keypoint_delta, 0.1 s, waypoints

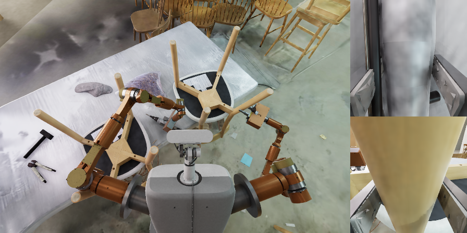R 431 1054 604, -83 1 55, 55 -4 83, 40. L -76 1207 562, -36 91 19, 45 -1 89, 37. Camera 1232, -1 89 46, 100 2 0

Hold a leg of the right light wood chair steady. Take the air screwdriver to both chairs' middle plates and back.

R500500500503500505496501494 L500500500493500486507500514
